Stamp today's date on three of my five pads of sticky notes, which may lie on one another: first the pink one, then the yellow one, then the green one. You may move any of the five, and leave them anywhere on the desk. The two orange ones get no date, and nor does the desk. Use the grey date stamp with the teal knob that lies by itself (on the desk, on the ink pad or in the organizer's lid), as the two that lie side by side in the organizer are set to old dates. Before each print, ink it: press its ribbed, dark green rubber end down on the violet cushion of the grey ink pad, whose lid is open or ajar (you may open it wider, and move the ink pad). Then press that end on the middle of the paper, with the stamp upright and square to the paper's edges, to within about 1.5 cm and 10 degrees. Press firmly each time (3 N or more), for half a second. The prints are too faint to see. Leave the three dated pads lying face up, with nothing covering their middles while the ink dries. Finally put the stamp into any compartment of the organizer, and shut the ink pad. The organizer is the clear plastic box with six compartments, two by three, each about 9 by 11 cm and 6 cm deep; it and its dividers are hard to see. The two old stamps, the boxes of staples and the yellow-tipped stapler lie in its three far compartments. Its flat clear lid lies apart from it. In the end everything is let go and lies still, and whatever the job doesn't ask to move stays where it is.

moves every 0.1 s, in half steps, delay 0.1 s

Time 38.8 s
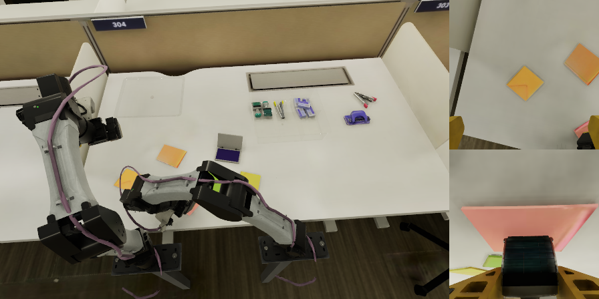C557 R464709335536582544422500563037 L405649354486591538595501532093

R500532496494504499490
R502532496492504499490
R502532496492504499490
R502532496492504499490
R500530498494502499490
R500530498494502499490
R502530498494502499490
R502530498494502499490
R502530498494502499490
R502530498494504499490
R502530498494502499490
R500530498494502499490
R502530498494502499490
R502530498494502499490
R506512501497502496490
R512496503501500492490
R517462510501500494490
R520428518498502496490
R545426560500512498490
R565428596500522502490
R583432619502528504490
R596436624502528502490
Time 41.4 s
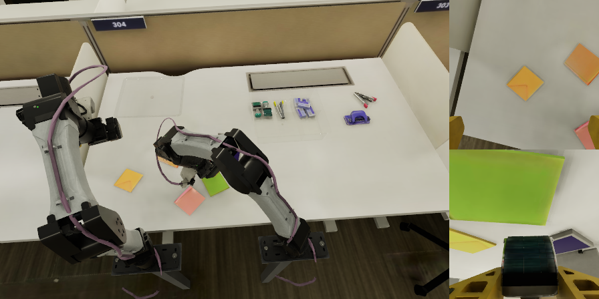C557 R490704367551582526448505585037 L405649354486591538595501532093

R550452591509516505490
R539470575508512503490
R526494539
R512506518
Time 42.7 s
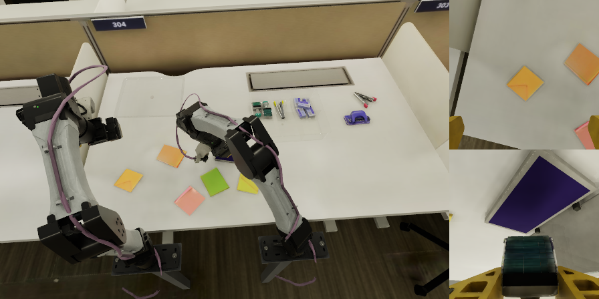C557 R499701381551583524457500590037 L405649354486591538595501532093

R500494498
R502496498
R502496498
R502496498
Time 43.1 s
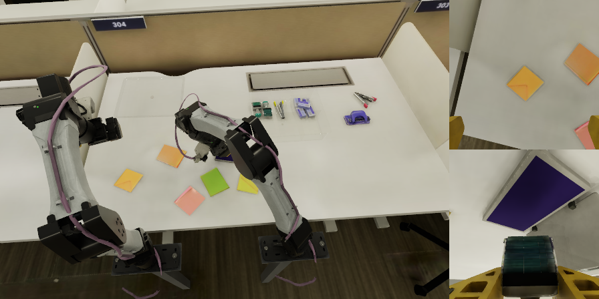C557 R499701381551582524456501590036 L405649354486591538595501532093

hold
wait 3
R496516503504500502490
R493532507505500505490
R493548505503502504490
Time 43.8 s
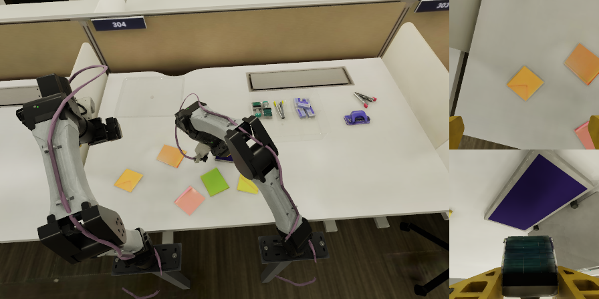C557 R498701381551582525456500590036 L405649354486591538595501532093

R496560502
R494558497498502504490
R497558496496504503490
R497550494494504503490
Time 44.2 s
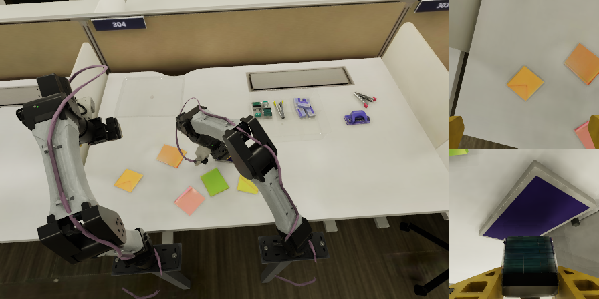C557 R498707381551582525456500590036 L405649354486591538595501532093

R499546492494504503490
R499538492496504503490
R501532492496504503490
R501532492496504503490
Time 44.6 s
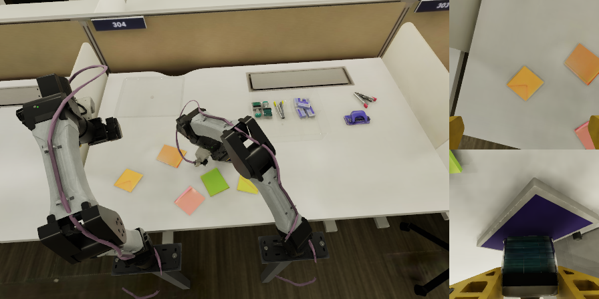C557 R498708381551583524457501590036 L405649354486591538595501532093

R501532492496504503490
R501532492496504503490
R501532492496504503490
R501532492496504503490
R499530492493504505490
R499530492493504505490
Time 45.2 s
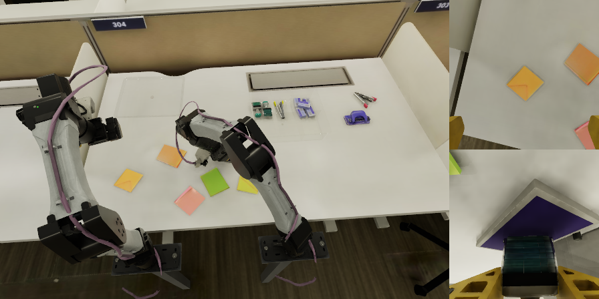C557 R498708381552581526456500590036 L405649354486591538595501532093

R499530492493504505490
R499530492493504505490
R499530492493504505490
R499530492493504505490
R499530492493504505490
R499530492493504505490
R499530492493504505490
R505510489494502501490
R514490488495502495490
R509452475494504497490
R504414462496506498490
R484410417496506502490
R457412386505504507490
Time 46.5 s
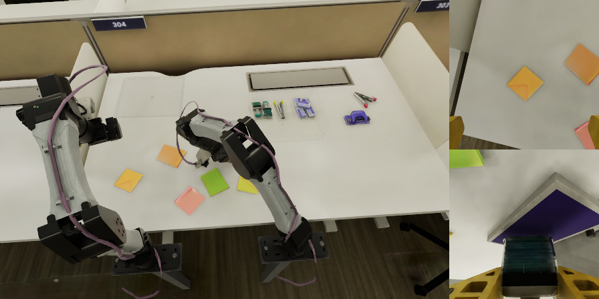C557 R499705377555581522458504591036 L405649354486591538595501532093

R444426364505498509490
R448444361503498506490
R467472391502500504490
R478492417504502502490
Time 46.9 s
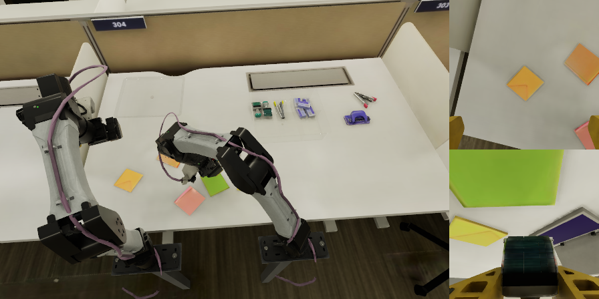C557 R487699356550582527451501587036 L405649354486591538595501532093

R496502451502504502490
R503504476504502502490
R503496492503502504490
R498488500503502506490
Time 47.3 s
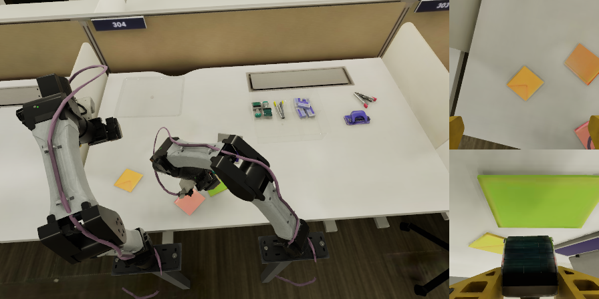C557 R488703350553581526452504588037 L405649354486591538595501532094

R494480501505502507490
R496480502505502507490
R496478500503502504490
R496478500503502504490
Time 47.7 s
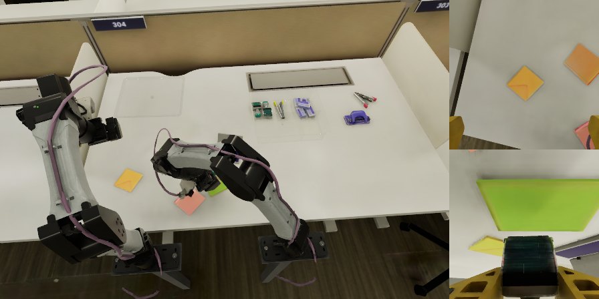C557 R487704350552581526452503588037 L405649354486591538595501532094

R498478500
R498480500
R498480500
R498486500
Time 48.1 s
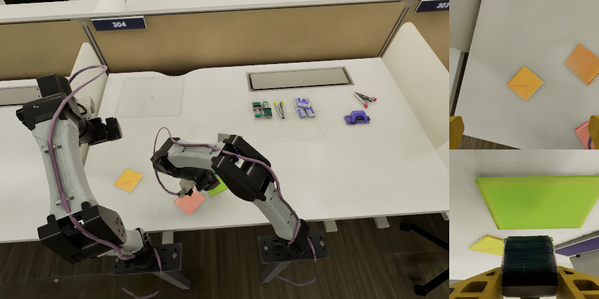C557 R487702350551582527453500588037 L405649354486591538595501532094

R500494500
hold
hold
hold
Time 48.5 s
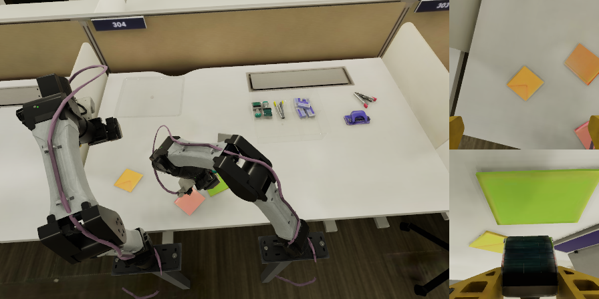C557 R487701350551582527453500588037 L405649354486591538595501532094

hold
R517494496500514500490
R531486494500528502490
R569486494500554502490
R601488496502576502490
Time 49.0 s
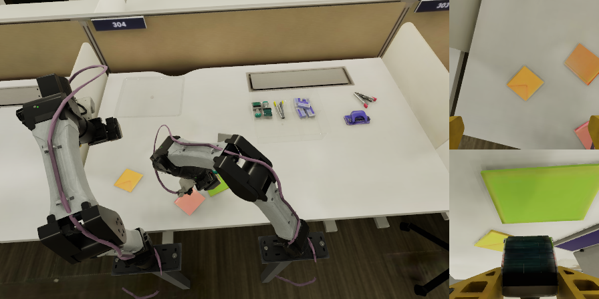C557 R489700349552583522461500592037 L405649354486591538595501532094

R627496501500586500490
R631504499498588498490
R609508497498574498490
R587510494498560498490
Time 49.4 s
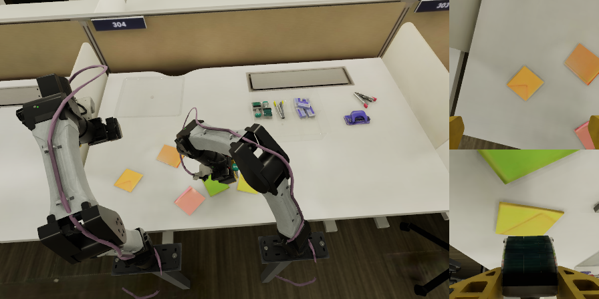C557 R509699352556583498505499600037 L405649354486591538595501532094

R559512493498540498490
R543516493496526500490
R525514493496514500490
R513510493498508500490
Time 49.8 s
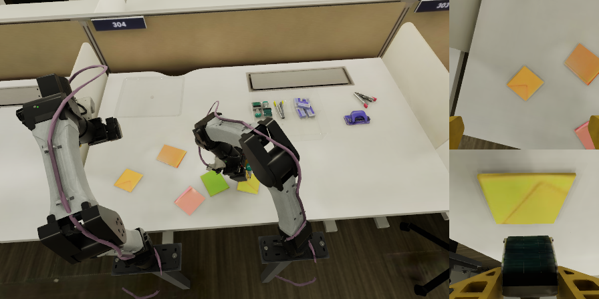C557 R517700351556582488521500598037 L405649354486591538595501532094

R506508497
R506508499
R506508499
R506508499
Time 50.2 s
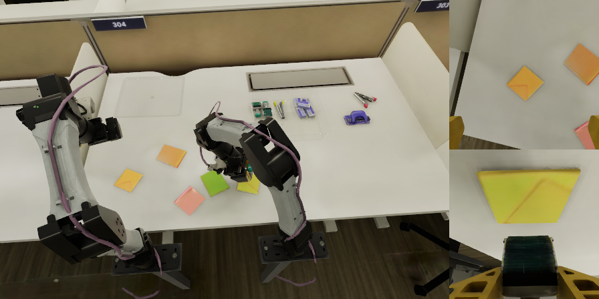C557 R517700351556582487522500598037 L405649354486591538595501532094

R504506498
R502504500
hold
hold
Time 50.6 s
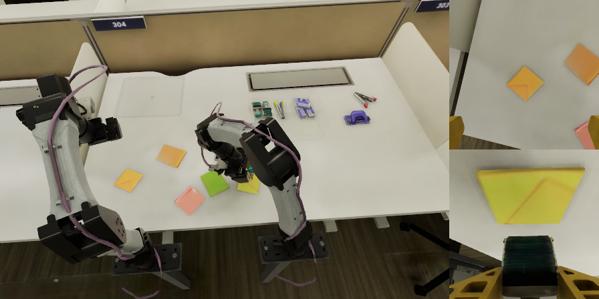C557 R517701351556582487523500597037 L405649354486591538595501532094

hold
hold
R498516504502502502490
R495534509503504504490
R495548509503504504490
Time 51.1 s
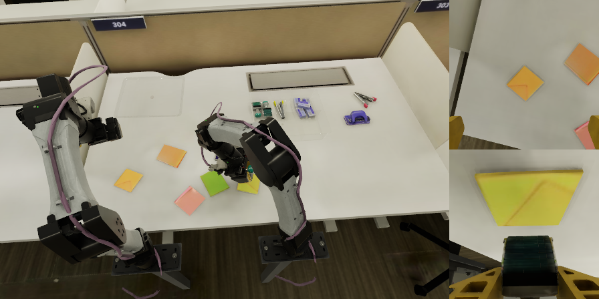C557 R517702351555583487524500597037 L405649354486591538595501532094

R495556507
R494554503498502502490
R492550501
R494546499494502499490
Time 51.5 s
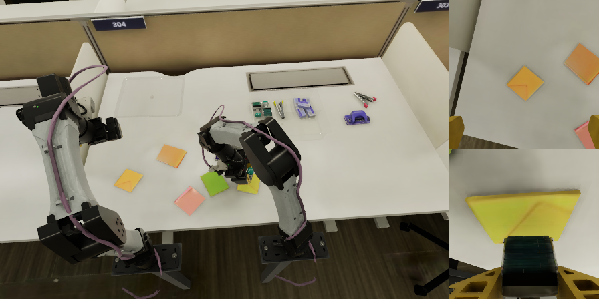C557 R516707352552585488525498597037 L405649354486591538595501532094

R498540496492502497490
R501532494493502495490
R503526494495500495490
R503524494495500495490
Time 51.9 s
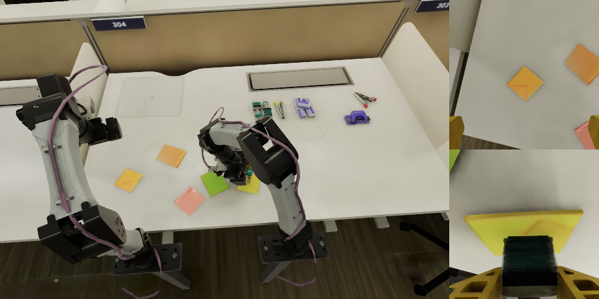C557 R516709352551585487526499597037 L405649354486591538595501532094

R502524496495500495490
R503524494495500495490
R503524494495500495490
R502522496495500495490
R502522496495500495490
R502522496495500495490
R502522496495500495490
R502522496495500495490
R502522496495500495490
R502522496495500495490
R502522496495500495490
R502522496495500495490
R513502490491496489490
R526482485488492482490
R516452504486478484490
R503422525486462484490
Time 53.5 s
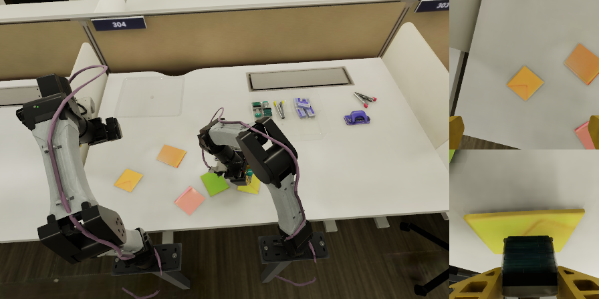C557 R517708352554583486525500597037 L405649354486591538595501532094

R464422578491434491490
R438436617495412493490
R425458622495404491490
R426472614493406489490
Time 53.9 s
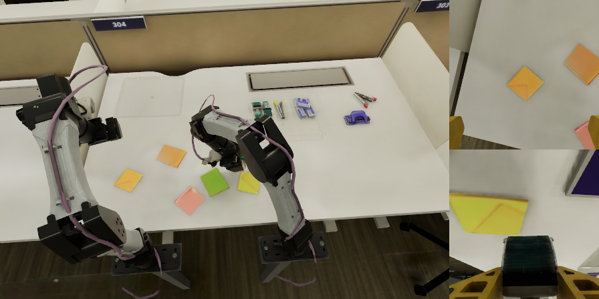C557 R508699367554584505494498600037 L405649354486591538595501532094

R439486593497424490490
R446496582501440494490
R466508550501462494490
R481514528501478494490
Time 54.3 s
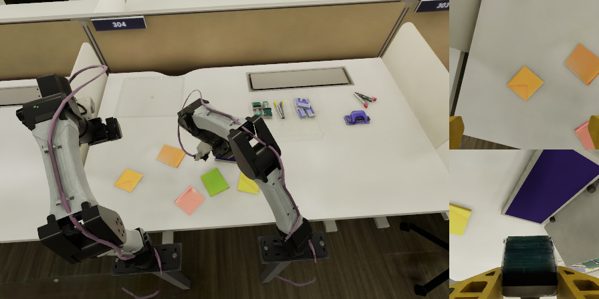C557 R500699379552583519465500594037 L405649354486591538595501532094

R488510513501488494490
R491502511502490496490
R491498509502492496490
R491498509502492496490
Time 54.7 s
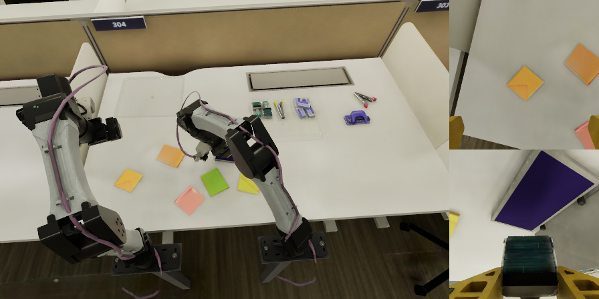C557 R500701380552583520463501593037 L405649354486591538595501532094

R493498507502492496490
R493496507502492496490
R493496507502494496490
R493498505
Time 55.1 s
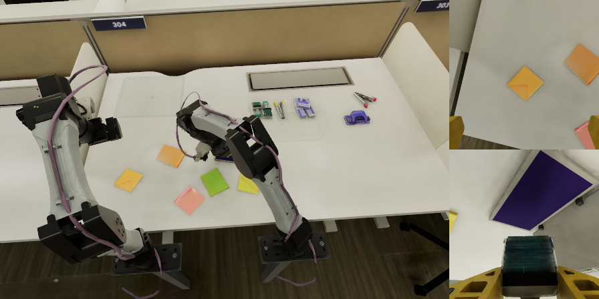C557 R499700380552583521461501592037 L405649354486591538595501532094

R496498503
hold
hold
hold
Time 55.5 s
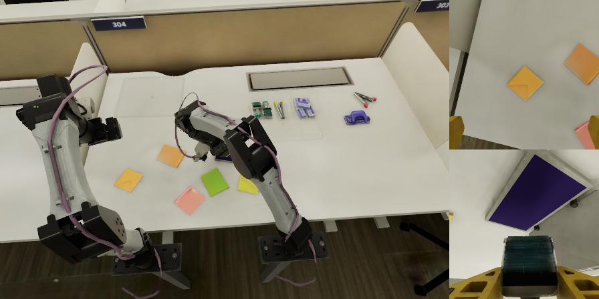C557 R498700381552582523460500592037 L405649354486591538595501532094

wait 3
R498516502502500502490
R495532505503500504490
R496548502
R498558498500502502490
R498556496496502502490
R499550494494502503490
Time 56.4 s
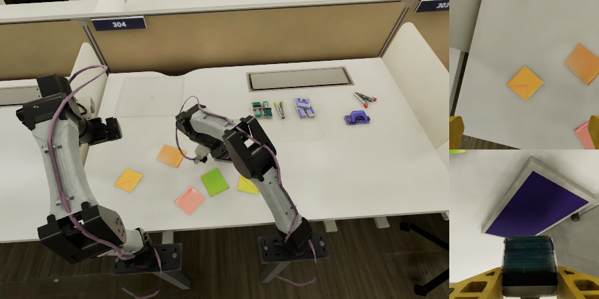C557 R498706381552582523460500592037 L405649354486591538595501532094

R501542492494502503490
R501536490494504503490
R501532490494504503490
R501532490494502503490
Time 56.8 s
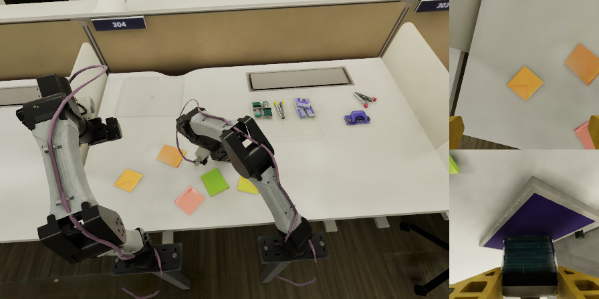C557 R498708381553582522460501592037 L405649354486591538595501532094

R501532490494504503490
R501532490494504503490
R501532490494504503490
R501532490494504503490
R501532492494502503490
R501530492494502503490
R499530490493502505490
R499530490493504505490
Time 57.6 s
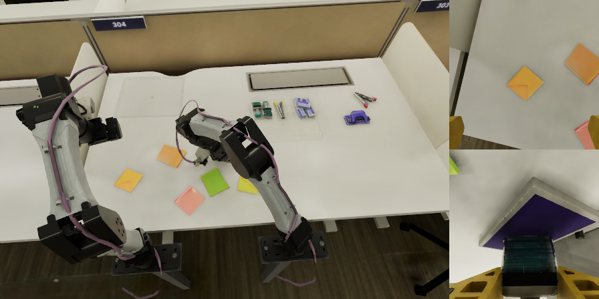C557 R498708381553581523459500591037 L405649354486591538595501532094

R499530490493504505490
R499530490493504505490
R499530490493504505490
R499530490493504505490
R499530490491504507490
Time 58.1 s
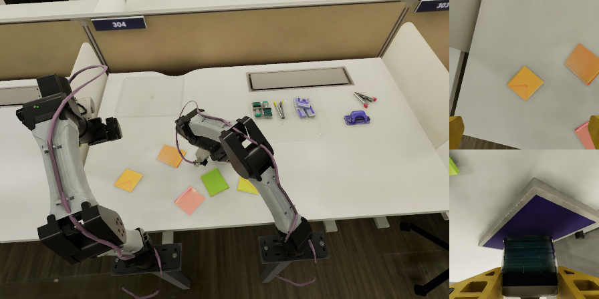C557 R498708381554581524459500591037 L405649354486591538595501532094

R499530490491504507490
R505512489494504503490
R512494487494502499490
R507454479
R502416470496504502490
R476412427498500502490
R452412394503496506490
R437422372507490509490
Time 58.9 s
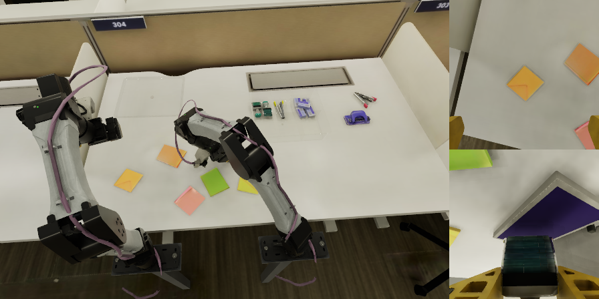C557 R496704374554581522458504591037 L405649354486591538595501532094

R441436368505490507490
R460462399505494507490
R475484424505496507490
R495494457503500504490
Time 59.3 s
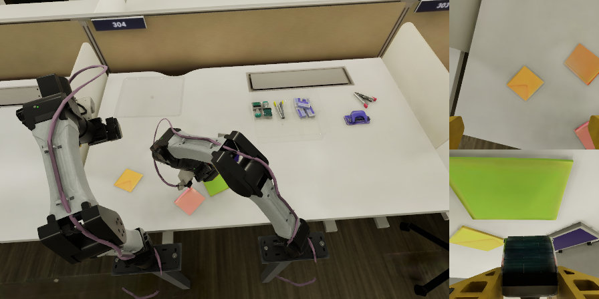C557 R485702354551581527449504586037 L405649354486591538595501532094

R498494480505502505490
R496482498507502509490
R496478502507502509490
R498474502505502507490
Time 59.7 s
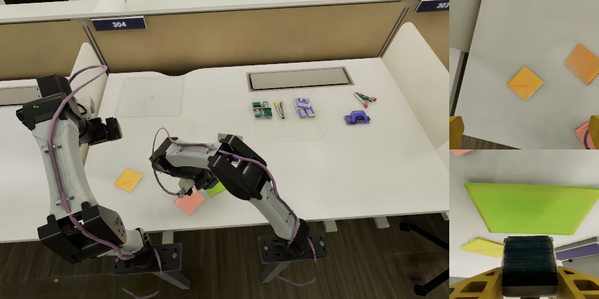C557 R486705352552581527449504586037 L405649354486591538595501532094

R498472502505502507490
R498472500505502507490
R498472500505502507490
R498472500505502507490
R500474500503500504490
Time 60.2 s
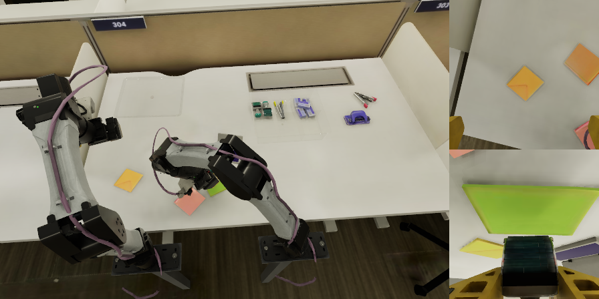C557 R485704352551582528450502586037 L405649354486591538595501532094

R500482500
R502492498
hold
hold
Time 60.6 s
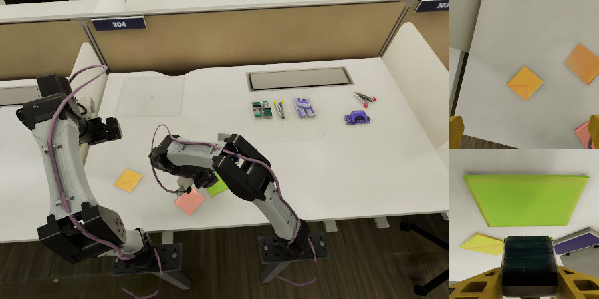C557 R485701352549582528450500586037 L405649354486591538595501532094

hold
hold
hold
hold
